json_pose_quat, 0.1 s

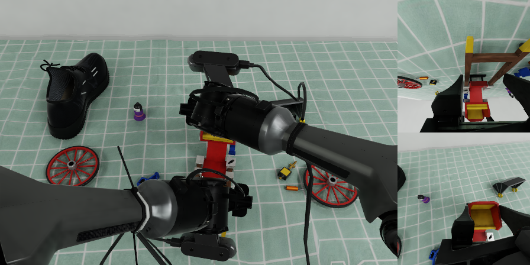R 439 0 110, 64 -10 -76, -17 -99 -1, 72. L 297 26 42, 52 -7 -85, 15 99 1, 83. Camera 12 52 577, 63 -1 -77, -1 -100 1
{"right": {"position": [0.439, 0.000, 0.110], "rotation": [0.023, 0.935, -0.082, 0.346], "gripper": 0.072}, "left": {"position": [0.297, 0.026, 0.042], "rotation": [0.274, 0.071, 0.959, -0.017], "gripper": 0.083}}

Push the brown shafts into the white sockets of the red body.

{"right": {"position": [0.437, 0.003, 0.109], "rotation": [0.022, 0.935, -0.079, 0.344], "gripper": 0.032}, "left": {"position": [0.290, 0.028, 0.052], "rotation": [0.274, 0.074, 0.959, -0.018], "gripper": 0.082}}
